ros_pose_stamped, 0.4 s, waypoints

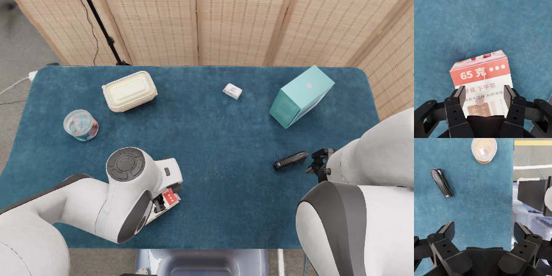R 329 -249 309, -1 0 -100, -100 1 1, 85. L 347 136 87, 0 0 -100, -92 -40 0, 55. Camera 228 -14 848, 38 1 -93, 4 -100 1
right_pose: {position: {x: 0.3294, y: -0.2490, z: 0.3091}, orientation: {x: 0.703, y: -0.711, z: -0.003, w: 0.003}}
right_gripper: {position: 0.0849}
left_pose: {position: {x: 0.3470, y: 0.1359, z: 0.0873}, orientation: {x: -0.837, y: 0.548, z: -0.001, w: 0.002}}
left_gripper: {position: 0.0553}

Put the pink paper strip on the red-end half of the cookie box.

left_pose: {position: {x: 0.3465, y: 0.1350, z: 0.1732}, orientation: {x: -0.837, y: 0.548, z: -0.004, w: 0.000}}
left_gripper: {position: 0.0554}
